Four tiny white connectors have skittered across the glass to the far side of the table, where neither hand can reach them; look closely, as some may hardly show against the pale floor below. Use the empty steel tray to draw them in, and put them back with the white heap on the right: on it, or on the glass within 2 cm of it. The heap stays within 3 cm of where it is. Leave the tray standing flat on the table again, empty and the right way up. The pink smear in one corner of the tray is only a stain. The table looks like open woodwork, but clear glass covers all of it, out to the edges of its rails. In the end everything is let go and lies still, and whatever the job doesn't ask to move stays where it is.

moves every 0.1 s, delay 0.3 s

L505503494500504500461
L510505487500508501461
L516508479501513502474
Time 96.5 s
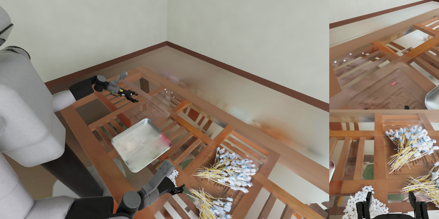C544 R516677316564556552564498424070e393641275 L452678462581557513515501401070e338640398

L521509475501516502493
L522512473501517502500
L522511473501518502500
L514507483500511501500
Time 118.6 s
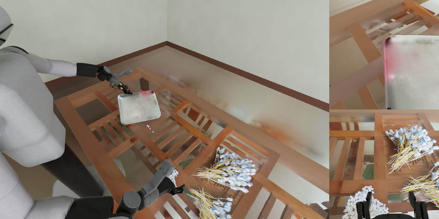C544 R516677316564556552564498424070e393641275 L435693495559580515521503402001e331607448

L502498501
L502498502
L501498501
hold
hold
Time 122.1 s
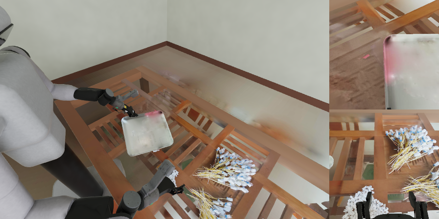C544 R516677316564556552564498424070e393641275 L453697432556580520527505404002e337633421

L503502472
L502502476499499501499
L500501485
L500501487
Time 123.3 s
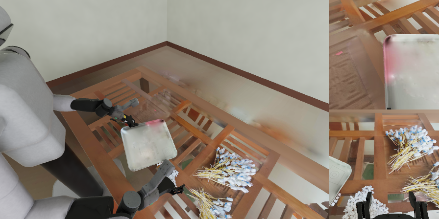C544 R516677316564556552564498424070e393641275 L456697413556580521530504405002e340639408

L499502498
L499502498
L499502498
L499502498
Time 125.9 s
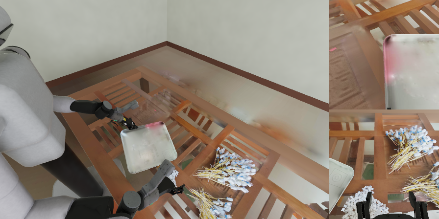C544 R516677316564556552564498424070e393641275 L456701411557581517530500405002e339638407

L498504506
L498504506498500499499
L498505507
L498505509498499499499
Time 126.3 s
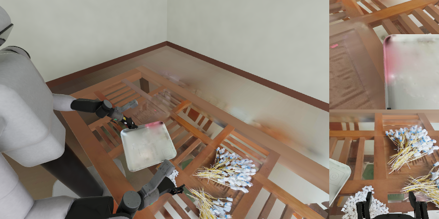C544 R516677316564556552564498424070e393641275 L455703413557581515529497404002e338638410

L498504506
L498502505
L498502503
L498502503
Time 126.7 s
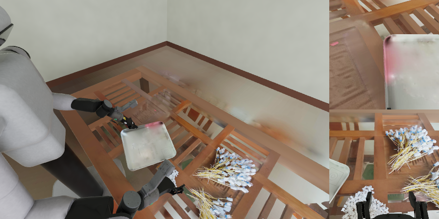C544 R516677316564556552564498424070e393641275 L455705415559580513530493405001e337637411

L498502503
L498502502
L498502502
L498502502
L498501501
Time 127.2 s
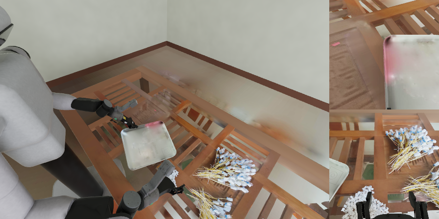C544 R516677316564556552564498424070e393641275 L454705416559580513530493405001e337637411

L498501501
L498501501
L498501501500500500524
L499501500500500500524
L500500500500500500518
L500501497
L500501497
L500501497
L500501497
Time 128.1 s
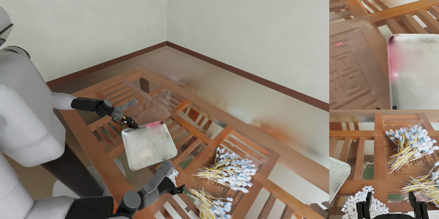C544 R516677316564556552564498424070e393641275 L454705417559580514530494405023e336637411

L500501497
L499501497
L499489497
L499477497
L501464505
L500459513
L498463518
L497467518
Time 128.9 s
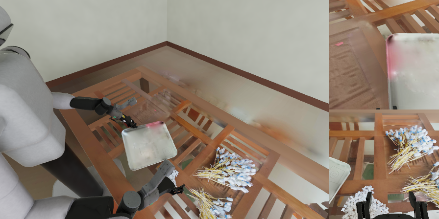C544 R516677316564556552564498424070e393641275 L453699417557581513530494405024e335636412

L499480511
L502490504
L502496498
L502496498
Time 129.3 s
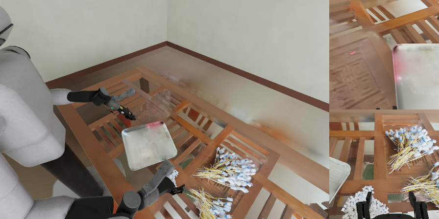C544 R516677316564556552564498424070e393641275 L451687424558580513530494405024e333635414

L502496498
L502498499
hold
hold
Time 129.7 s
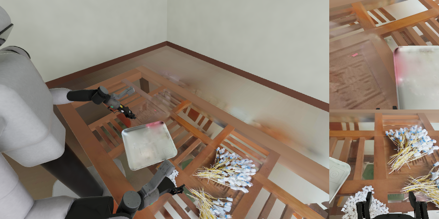C544 R516677316564556552564498424070e393641275 L451687423558580513530494405024e333635414

hold
hold
hold
hold
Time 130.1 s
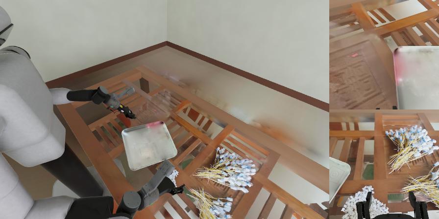C544 R516677316564556552564498424070e393641275 L451687423558580513530494405024e333635414

hold
hold
hold
hold
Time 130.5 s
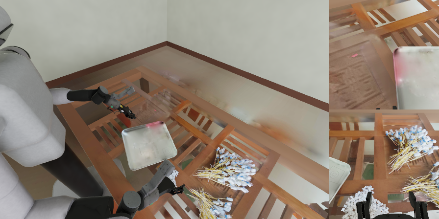C544 R516677316564556552564498424070e393641275 L451687423558580513530494405024e333635414

hold
hold
hold
hold
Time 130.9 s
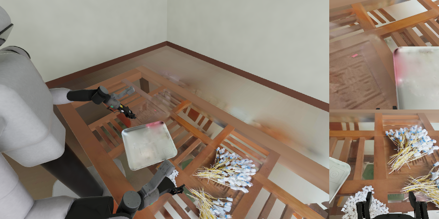C544 R516677316564556552564498424070e393641275 L451687423558580513530494405024e333635414

done
